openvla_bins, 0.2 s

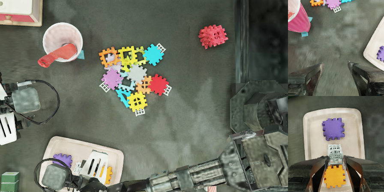R -163 205 754, -41 -4 91, 31 -95 10, 27. L -296 24 702, 24 -7 97, 30 95 -1, 51. Camera 840, 13 -4 -99

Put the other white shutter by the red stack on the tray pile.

127 129 131 129 128 126 111 128 128 128 128 128 128 255
